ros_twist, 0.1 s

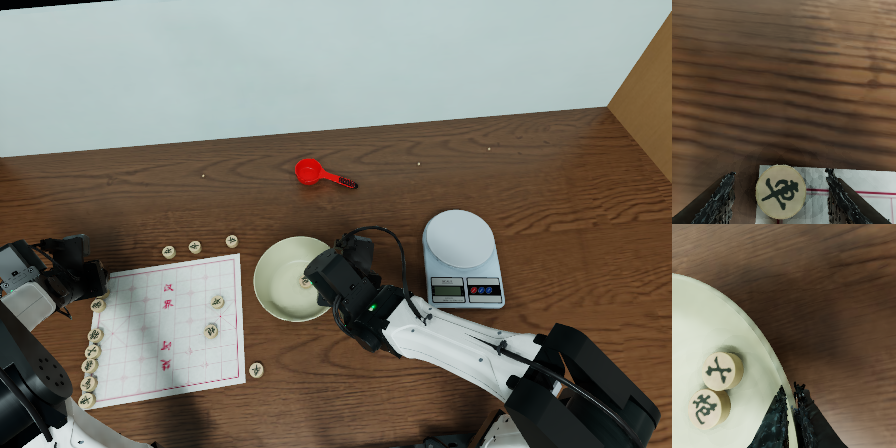R 321 -39 98, 66 10 -74, -13 -96 -25, 6. L 406 468 41, 61 6 -79, 9 -100 -1, 37. Camera 23 -15 813, 50 -3 -87, -10 -99 -2

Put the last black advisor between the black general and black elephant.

right_twist: {linear: {x: 0.000, y: 0.000, z: 0.000}, angular: {x: 0.00, y: 0.00, z: 0.00}}
right_gripper: {position: 0.000}
left_twist: {linear: {x: -0.014, y: -0.122, z: 0.058}, angular: {x: -0.02, y: 0.06, z: -0.16}}
left_gripper: {position: 0.036}
